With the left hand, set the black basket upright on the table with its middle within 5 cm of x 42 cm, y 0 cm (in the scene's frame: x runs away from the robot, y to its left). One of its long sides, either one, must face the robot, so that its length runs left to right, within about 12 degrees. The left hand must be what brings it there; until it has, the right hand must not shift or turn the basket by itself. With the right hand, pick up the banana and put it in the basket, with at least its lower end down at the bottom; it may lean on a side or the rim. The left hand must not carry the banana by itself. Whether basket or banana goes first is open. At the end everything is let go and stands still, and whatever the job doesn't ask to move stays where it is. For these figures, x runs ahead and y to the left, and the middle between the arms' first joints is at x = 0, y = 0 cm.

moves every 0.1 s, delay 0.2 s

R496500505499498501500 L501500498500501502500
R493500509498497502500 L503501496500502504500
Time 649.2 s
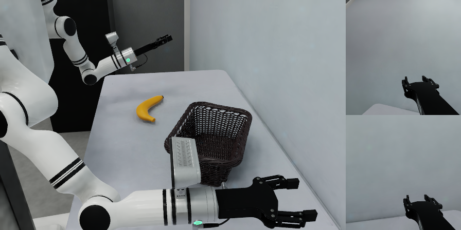C528 R553589340600497504504505400062e436553353 L497573536591466523517481403063e407554498

R485501519496494503500 L504504491500504508500
R478502526495492504500 L505507487500505511500
R483502517496495503500 L502505493501502508500
R483502515497495504500 L498505498499501506500e472501498
R480501523496492505500 L500505498500502507500
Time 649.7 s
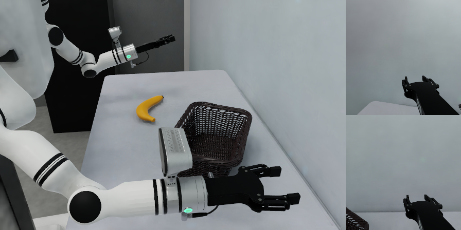C528 R548589349599502514514500401062e425556354 L500572532595474516512484402063e400557488

R475500528494491504500 L503503496501503508500
R483501514496495503500e478498487 L501502497501502506500
R483501516496494503500e479495483 L501503496501502505500
R480500519495493504500 L503504495500503506500
R477500524494491505500 L504503493500504508500e481497511
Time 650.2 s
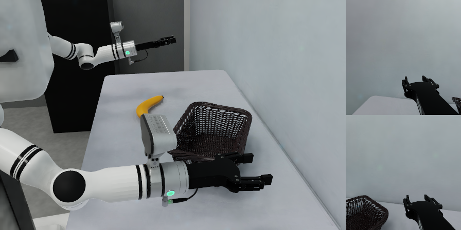C528 R540589360596509525525496403062e414557353 L501573531598484512509485402063e391557487

R484500516495494503500 L502502497501502506500e482496513
R484500514494494503500 L500503500501502505500
R480500523495492505500e486488476 L502503498501503507500
R476499528494490504500 L504501495502504508500
R484500514495494503500 L501502498502502505500
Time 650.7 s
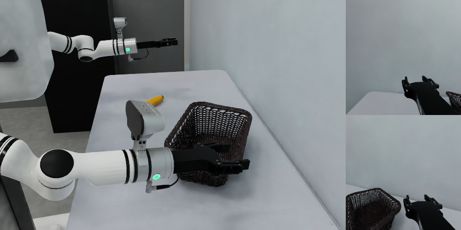C528 R531589370592518536538492408062e406554345 L503574528600494507506485401063e384556491

R484500515495494503500 L501503498501502505500
R480499523494492504500 L503503494500504507500e488491524
R477499529494490504500 L504501494502504508500e487488530
R485499516495493503500 L501502500502502505500
R486499517495493503500 L502502499502502505500
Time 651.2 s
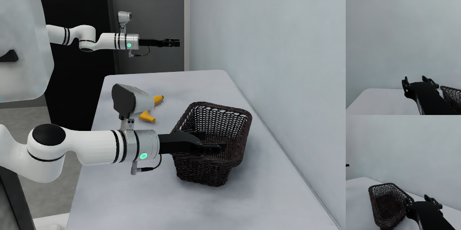C528 R520589385583528548553488416062e403547333 L505575523600506499500486401063e379553498

R482499524494491503500 L503503495500504507500
R478498531494489504500 L504500494502505507500
R487498518495493502500 L503500498502503505500
R489497519495492502500 L504500495502503505500
R484501526495491504500 L505501494501504506500
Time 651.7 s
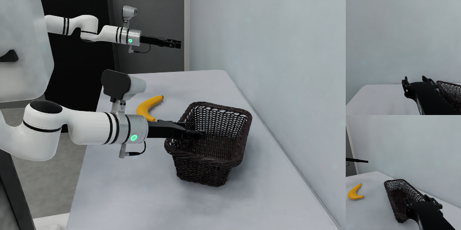C528 R511590396574538556564487424062e409538320 L507576522599516494497486401063e376548509

R481499532494489503500 L506499493502505507500
R490497520496493501500 L504499497502503505500
R491498522496492502500 L504499496503503504500
R486502527495491504500 L504501494501504506500
R483499534495489504500 L506499493501505507500
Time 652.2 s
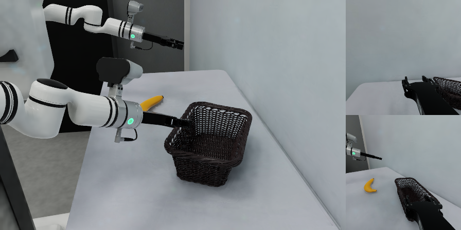C528 R502591408562547563575485436062e429528314 L509577519596526489492486401063e378540522

R490497523496492502500 L505498498502503504500
R490498524496492502500 L505498497502503504500
R486502528495491503500 L505500493501504506500
R482500535495489504500 L507498493502505507500
R488498526497492503500 L505497496502503504500
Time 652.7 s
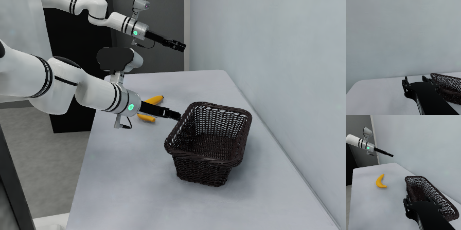C528 R495593420549557566585487449062e448520319 L510578516592536483488485402063e384529532

R488499527497492502500 L505497497502503504500
R485504529496491503500e528491528 L505500494500504506500
R482503536496489504500 L507498494501505507500
R489501524497493503500 L505498496501503504500
R489503525497493502500 L506497496502503504500
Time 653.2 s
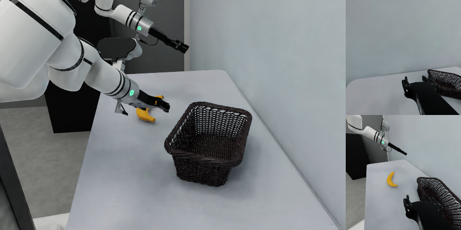C528 R487595434534565568592490463062e463515332 L512579513586546478483484403063e394516540

R488510528496492503500 L505500495501504507500
R485510535496491503500 L508497494502505507500
R491505523498494501500 L507496497501503503500
R491507523498495501500 L506497495501503503500
R491515526497495502500 L505501495500504506500
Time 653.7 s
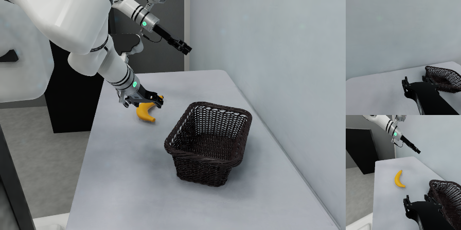C528 R481598446523570567596493474062e473511347 L514579510579555474480483404063e404505543

R487516534497493503500e506504540 L507498492501505507500
R491509521499495502500 L506496496501503504500
R492509521499497502500 L506496494501503504500
R492515525498496502500 L505500495501503506500
R489515530498495502500 L507498493501505506500
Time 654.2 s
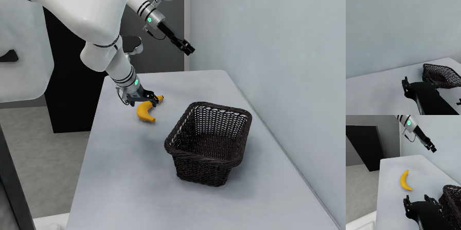C528 R477604458515574566598496483062e476512362 L516580507572563469475481405063e413497542

R491510521498496501500 L507497495500503503500
R493508516498496501500 L505498494500503504500
R494508515499497501500 L503501493500503505500
R496507515499498501500 L505498493501503504500
R495507511499498501500 L504499494500503503500
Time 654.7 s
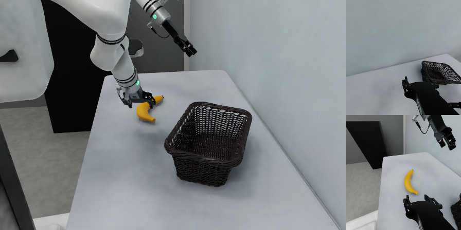C528 R473610468509576564599498489062e475511375 L517580505564569466472479406063e420493539

R497505509 L503499495500503503500
R497504507500498500500 L503500497
R497504507 L503500496500501502500
R498503507499499501500 L502501496500501503500
R497504507e497496514 L502500496500502503500
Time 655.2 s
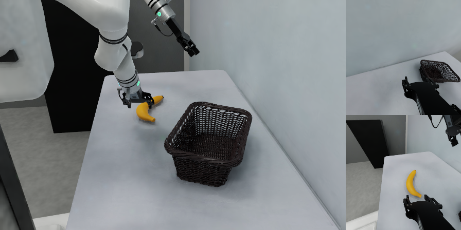C528 R471613473506577564600499491062e474512382 L519580503559572464470478407063e425491537

R498502506499498500500 L502499496
R498501503 L501500498
hold
hold
hold
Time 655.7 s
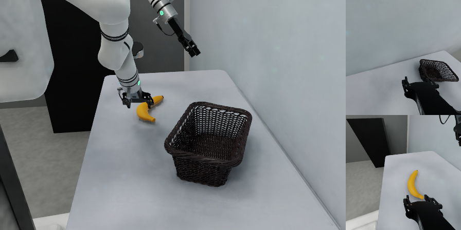C528 R471614475504578563600500494062e473511387 L520580502556574463470477408063e427491536

R500506505501500499500
R501511509502499498500
R499518516504498497500
R499523521505497497500
R497524520503497498500
R497521519502498498500
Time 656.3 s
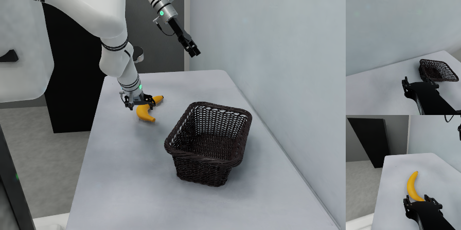C528 R472619480506575566600496496062e470517388 L520580502556574463469477408063e428491536

R498517516
R497515514
R498511511
R498507509
R498504505500499500460
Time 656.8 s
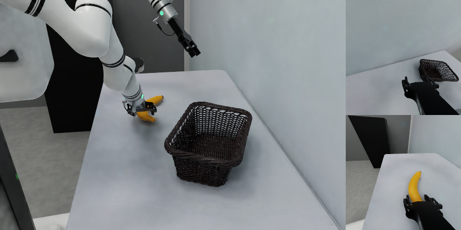C528 R472628488506573568600494497062e462527395 L520580502556574463469477408063e428491536

R499502503500499500460
R499500502501500500460
R500500500500500500460
R499501499500500501460
R500500500500499500460
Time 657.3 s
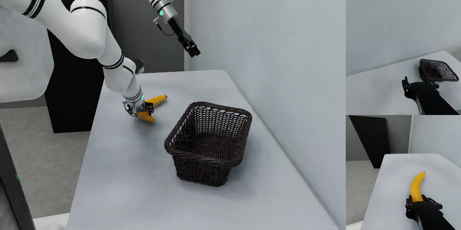C528 R472629490506573568600494498042e459529398 L520580502556574463469477408063e428491536

hold
hold
R500494499
R499488497
R501479493
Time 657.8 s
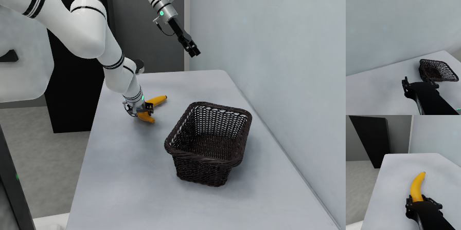C528 R471629490505573568600494498041e459528398 L520580502556574463469477408063e428491536

R503473489
R504481492
R505492497
R502499500
hold
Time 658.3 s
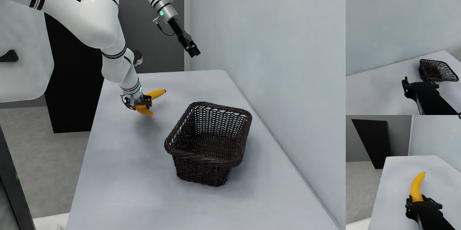C528 R471621487505573568600494498041e466522392 L520580502556574463469477408063e428491536

hold
R501496496
R502492492
R506485482500499499490
R509479474499498499490
R509485481
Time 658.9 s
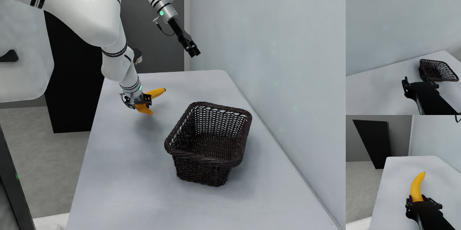C528 R471619485505573568600494499041e468521391 L520580502556574463469477408063e428491536

R509485481499499499490 L501501498
R505480476499498499490 L501502495
R509477472499498499490 L501502494
R512478471499498498490 L502504490
R511478471499497498490 L503506486
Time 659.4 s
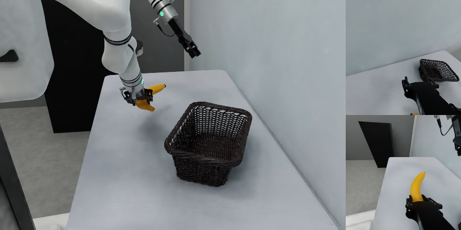C528 R472611475503574568600494503041e474512381 L520580502556575463470477408063e428491535

R510478471499497499490 L503506483
R511479470499497499490 L504507482500501500495
R512481468499497499490 L505507482500501500495
R513483468499497499490 L504507481
R514485468499497498490 L504507481e507507495
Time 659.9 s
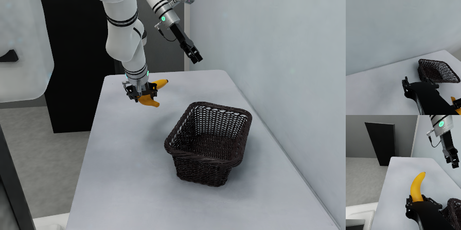C528 R477599459500575566599492508041e478498368 L521584495555575463469477408060e432492533

R514487467500497498490 L504508480e507508494
R515488465499498499490 L504508480
R510493476 L502505487
R511493478500499499490 L502504487
R510492473500497499490 L504506486
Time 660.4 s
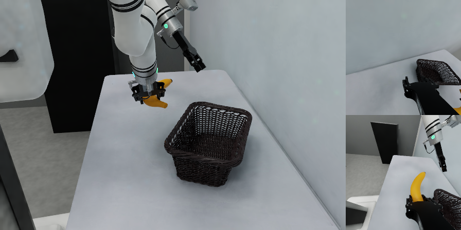C528 R483593444499576565599490513041e477488357 L523588486555575463469477408058e436494530

R517493464499498499490 L504507480
R513495477 L503504487
R513496477499499499490 L503504488500500500495
R513496471499497499490 L504506486501500500495
R519497463 L504506480e508508491
